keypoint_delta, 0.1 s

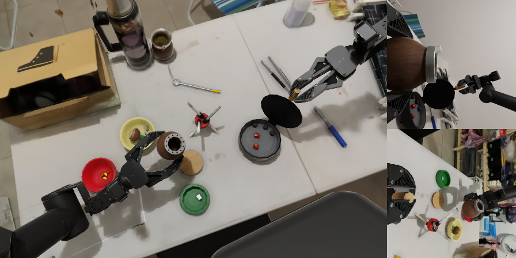R 272 643 310, -75 47 -46, -49 6 87, 17. L -54 702 189, 78 -4 62, 60 30 -74, 80. Camera 862, 0 95 31, 100 0 0

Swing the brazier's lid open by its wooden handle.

R503502505497498503503498493 L500500500475488530525512470
